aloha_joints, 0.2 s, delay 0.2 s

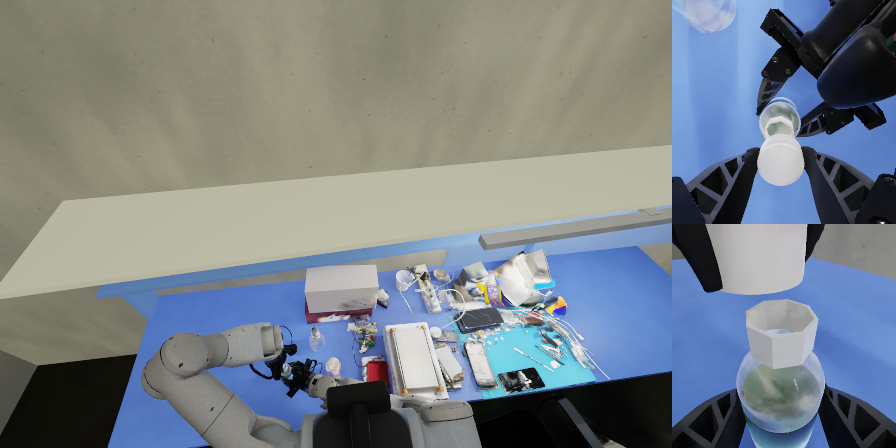R joints -75 -84 18 -79 21 14 -13, 320 245 31, 50 74 -45, 83 -56 0, 43. L joints -41 -48 77 -118 -63 31 -21, 314 253 131, 0 -1 -100, -99 -13 0, 32. Camera -72 34 1288, 69 -5 -73, -11 -99 -4
[-0.715, -0.844, 1.349, -2.062, -1.094, 0.533, -0.370, 0.39, -1.301, -1.463, 0.317, -1.370, 0.363, 0.246, -0.225, 0.53]

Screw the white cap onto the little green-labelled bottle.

[-0.664, -0.866, 1.309, -2.047, -1.119, 0.547, -0.340, 0.18, -1.301, -1.463, 0.317, -1.371, 0.363, 0.246, -0.225, 0.32]
